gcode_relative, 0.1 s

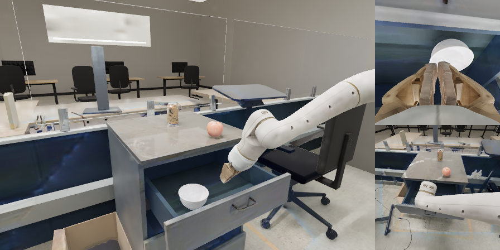R 517 81 -74, 49 11 -87, -4 99 10, 0. Camera 51 634 350, 75 -60 -28, -62 -78 1

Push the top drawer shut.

G91 G1 X-5.2 Y2.5 Z-0.3 A-0.1 B-0.3 C-0.3 S0.0
